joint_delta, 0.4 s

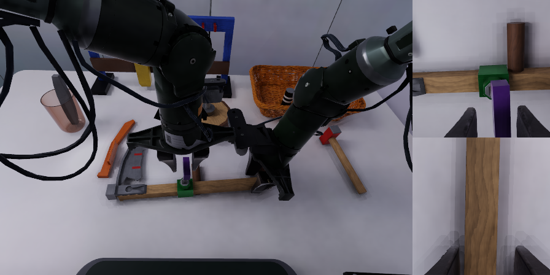R joints 24 109 -43 31 31 -101, 226 -134 22, -8 27 -96, 99 14 -4, 37. L joints -54 110 -74 5 58 -65, 211 11 103, 3 1 -100, 11 -99 0, 29. Camera -19 -18 439, 65 -3 -76, 0 -100 3

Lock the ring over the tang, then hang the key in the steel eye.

R503495516516483505501 L506508515495475507499
